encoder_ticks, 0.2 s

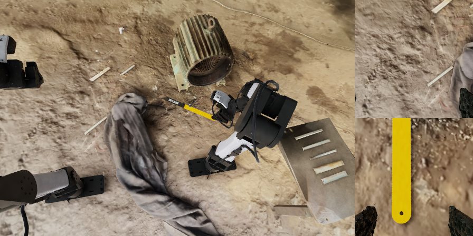R joints -38 90 46 -48 -29 -95, 230 -342 44, 27 40 -88, 83 -56 -1, 68. L joints 12 77 99 -85 6 11, 272 307 320, 46 0 -89, -1 -100 -1, 94. Camera -103 -22 778, 40 -16 -90, -18 -98 10
1613,3076,2572,1497,1719,965,68,2184,2924,3178,1081,2112,2171,94

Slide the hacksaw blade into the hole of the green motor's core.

1539,3105,2563,1444,1599,837,69,2184,2924,3178,1081,2112,2171,94
